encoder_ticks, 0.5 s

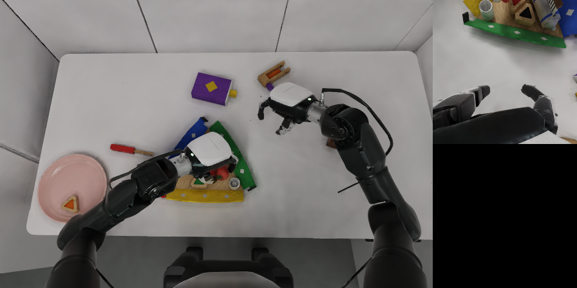R joints -31 -30 21 2 -28 -2 51, 458 -136 81, -28 26 -93, 74 67 -4, 49, tips -13 117 172, -10 189 169, -14 119 104, -35 126 109, -55 129 107. L joints -28 25 -42 -26 41 10 -55, 325 0 69, -22 -14 -97, 53 -85 0, 36, tips 3 121 175, 1 180 172, 10 120 106, 31 124 110, 49 127 105. Camera 150 -7 849, 32 2 -95, -2 -100 -3
1695,1703,2283,2076,1733,2029,2626,49,-13,117,172,-10,189,169,-14,119,104,-35,126,109,-55,129,107,1730,2331,1568,1755,2520,2164,1427,36,3,121,175,1,180,172,10,120,106,31,124,110,49,127,105

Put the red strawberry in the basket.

1695,1703,2283,2076,1733,2029,2626,55,-13,118,172,-10,189,169,-14,119,104,-35,126,109,-55,129,106,1753,2333,1557,1780,2532,2139,1457,27,3,121,175,1,180,172,10,120,106,31,124,110,49,127,105
